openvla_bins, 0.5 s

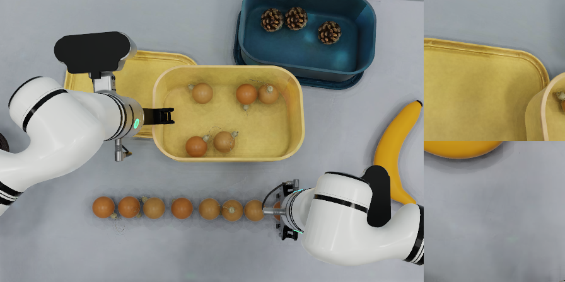R 120 119 834, -3 14 99, -3 99 -14, 44. L -89 -39 804, 21 -5 98, 98 -4 -21, 4. Camera 857, 4 -26 -96

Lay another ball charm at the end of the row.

127 121 93 126 126 117 179 128 128 128 128 128 128 0
